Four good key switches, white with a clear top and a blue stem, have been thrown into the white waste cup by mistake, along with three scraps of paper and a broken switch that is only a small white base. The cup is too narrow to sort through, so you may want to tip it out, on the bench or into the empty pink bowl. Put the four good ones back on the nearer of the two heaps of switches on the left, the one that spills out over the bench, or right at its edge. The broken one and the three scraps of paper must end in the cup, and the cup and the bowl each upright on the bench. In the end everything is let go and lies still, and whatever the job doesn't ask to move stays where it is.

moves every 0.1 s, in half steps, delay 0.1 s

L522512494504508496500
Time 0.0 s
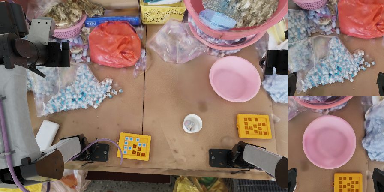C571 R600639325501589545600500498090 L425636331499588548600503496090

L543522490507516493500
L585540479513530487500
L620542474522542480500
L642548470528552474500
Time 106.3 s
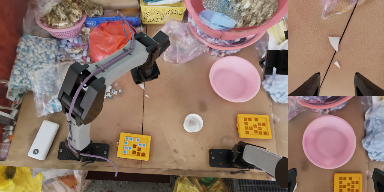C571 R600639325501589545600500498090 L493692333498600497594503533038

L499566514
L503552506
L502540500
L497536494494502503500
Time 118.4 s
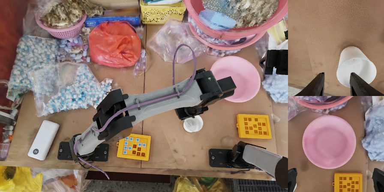C571 R600639325501589545600500498090 L526680298494600495593507536028

L382544602505440494500
L386552604507436491500
L405566592507442491500
L422578579507450493500
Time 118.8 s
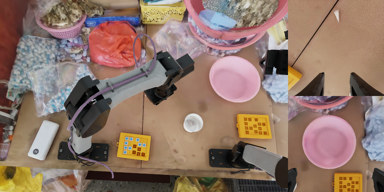C571 R600639325501589545600500498090 L503688313496600493576508565028

L460580552507470493500
L487578531507484493500
L506552518507494493500
L509534511506498496500
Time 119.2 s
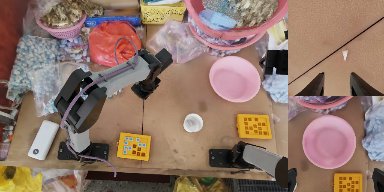C571 R600639325501589545600500498090 L497698319499600495567504574028

L506522505
L502520500
L497520494
L495520492
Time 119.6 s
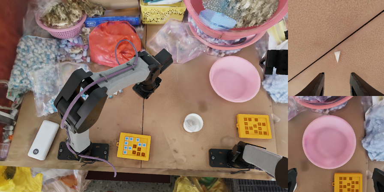C571 R600639325501589545600500498090 L498698321501600498567501574028

L493520493
L493520493
L493520493
L493520493
L493520493
L493518493
L496514496
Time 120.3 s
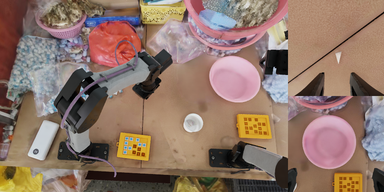C571 R600639325501589545600500498090 L498700320501600497567502574028

L498510498
L500506500
L500506500
L498506500
L498504500
L498504498
L498504498
L498504498
L498504498
L498504498
L498504498
L498522502500496502496
L499540506500492502500
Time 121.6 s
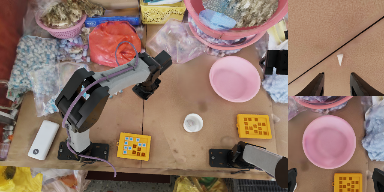C571 R600639325501589545600500498090 L497701320500600497566502575027

L501550506500494502500
L503548508
L507538509
L507530509506498497500
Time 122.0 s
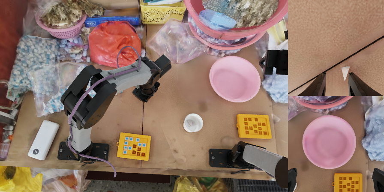C571 R600639325501589545600500498090 L497709319498600495564505576025

L507524509506498497500
L505528510
L503530508
L503530508
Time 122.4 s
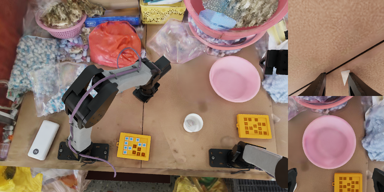C571 R600639325501589545600500498090 L497709319498600495564505577024

L503530506
L503530508
L501530508504500500495
L501530508504500500495
L501530506502500500494
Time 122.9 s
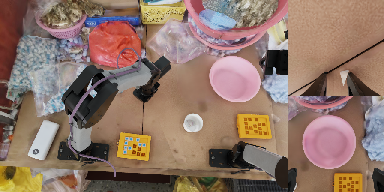C571 R600639325501589545600500498090 L497710320499600496564504577020

L498530502502500500494
L498530502500500500494
L498530498500500502495
L498528498498500502495
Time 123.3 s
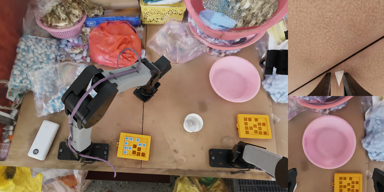C571 R600639325501589545600500498090 L498710321501600498564502577012

L496528498498500502495
L494528497498500502495
L496528496498502502495
L496528494498502504495
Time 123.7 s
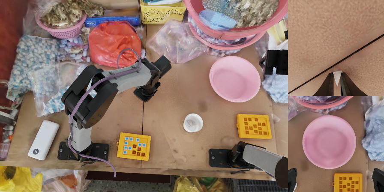C571 R600639325501589545600500498090 L498710321501600498564501577007

L494528495496502504495
L494502495496500504507
L494476497
L494436497
L496394498
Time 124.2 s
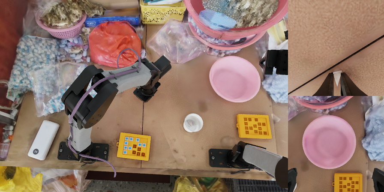C571 R600639325501589545600500498090 L497709320499600496564504577007

L500376502
L498370500
L491406493
L489442491
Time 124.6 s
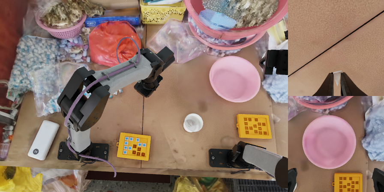C571 R600639325501589545600500498090 L499694322500600497564502577007

L489468489
L494474495
L498474500
L500474502
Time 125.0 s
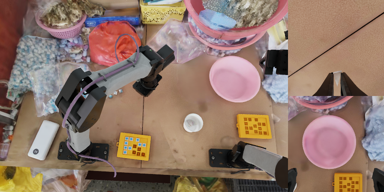C571 R600639325501589545600500498090 L497693320498600495564506577007

L502474502504502496500
L502474502506502496500
L502474502506502496500
L502474502504502496500
L500474504504500496500
L500474504506500496500
L502474502506502496500
L521470488504510496500
L540466475504516496500
L574460452504530496500
L601458433504540496500
L616466420502546498500
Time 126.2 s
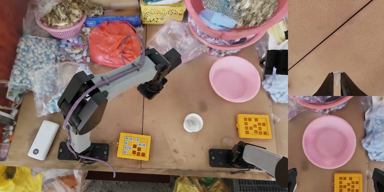C571 R600639325501589545600500498090 L507689314499600497573502569007

L615478412500550500500
L613484412498550502500
L611484412500550502500
L602486421500548502500
